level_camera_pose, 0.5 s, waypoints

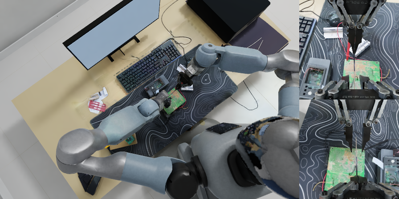R 154 1107 260, -35 88 -32, -69 0 73, 2. L 109 1105 219, 39 84 37, 69 0 -72, 20. Camera 1277, 0 98 18, 100 0 0
R538777315465588468431500573002 L527776305539584537569500428020

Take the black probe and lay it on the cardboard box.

R538777315465588468431500573000 L528778305539584537569500428000
